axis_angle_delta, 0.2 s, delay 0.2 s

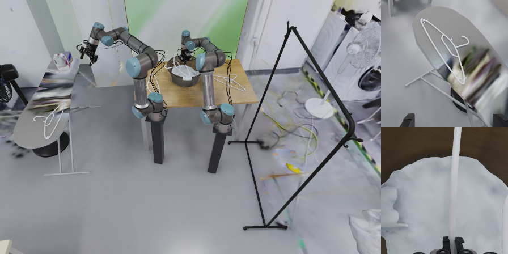R 565 152 184, 1 -1 -100, -49 87 -2, 8. L 76 862 394, -33 41 -85, 37 88 28, 87. Camera -1387 -127 1539, 65 5 -76, 16 -98 7

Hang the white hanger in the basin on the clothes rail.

right position: 0.2 0.1 1.3; rotation: 0.48 -0.88 0.00 0.4; gripper: 0.0
left position: 0.0 0.0 0.0
